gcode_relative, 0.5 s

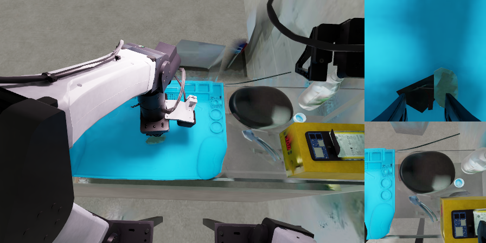R 275 -225 303, 46 1 -89, -1 -100 -2, 98. L 275 79 42, -5 2 -100, -99 -10 5, 36. Camera 64 5 550, 41 1 -91, 3 -100 0

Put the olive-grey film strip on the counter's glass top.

T2 G91 G1 X-14.9 Y-2.6 Z-0.5 A0.0 B-0.2 C0.4 S35.9
